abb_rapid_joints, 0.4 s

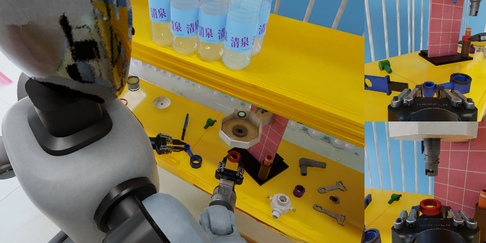R joints -43 48 -38 107 35 5 28, 461 22 105, 80 56 -22, 57 -82 0, 44. L joints 89 -65 -36 -95 -19 -13 33, 393 224 26, 82 -52 -25, -53 -85 1, 25. Camera -61 -361 924, 42 56 -71, 80 -60 0
T_ROB_R: MoveAbsJ [-42.7,48.0,-37.9,106.9,35.3,4.9,27.8], vmax, fine, tool0;
T_ROB_R: g_MoveTo 43.9;
T_ROB_L: MoveAbsJ [89.2,-65.4,-36.2,-95.1,-19.2,-12.9,32.8], vmax, fine, tool0;
T_ROB_L: g_MoveTo 25.4;

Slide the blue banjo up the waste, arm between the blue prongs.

T_ROB_R: g_MoveTo 32.8;
T_ROB_L: MoveAbsJ [92.6,-64.1,-38.9,-103.1,-20.9,-7.6,32.0], vmax, fine, tool0;
T_ROB_L: g_MoveTo 15.4;
